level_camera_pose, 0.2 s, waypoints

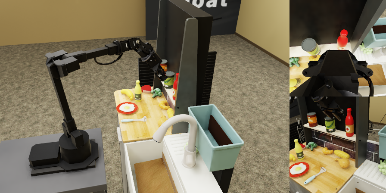R 65 426 841, 61 79 6, 11 0 -99, 36. Camera 661, 0 53 85, 100 1 0
R516607460561579506511500401036

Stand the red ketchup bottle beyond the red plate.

R522599458570571507511499401036
